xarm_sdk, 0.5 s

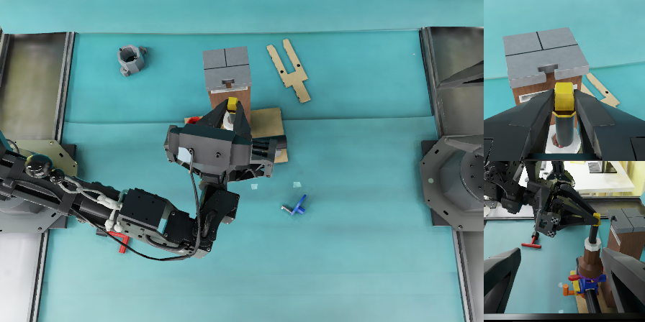R 1 -230 404, 1 99 -14, 100 -1 -1, 60. L 65 22 278, 95 -18 -24, -18 -98 3, 13. Camera -158 -3 784, 26 2 -96, 0 -100 -2
right.set_servo_cartesian([0.9, -230.3, 403.6, -176.2, -82.0, 85.6])
right.set_gripper_position(762)
left.set_servo_cartesian([65.4, 22.2, 278.4, 173.8, -76.2, -4.3])
left.set_gripper_position(168)

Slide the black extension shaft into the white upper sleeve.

right.set_servo_cartesian([0.9, -230.3, 403.7, -176.2, -82.0, 85.6])
right.set_gripper_position(764)
left.set_servo_cartesian([64.6, 26.3, 285.1, 177.1, -74.5, -7.5])
left.set_gripper_position(0)
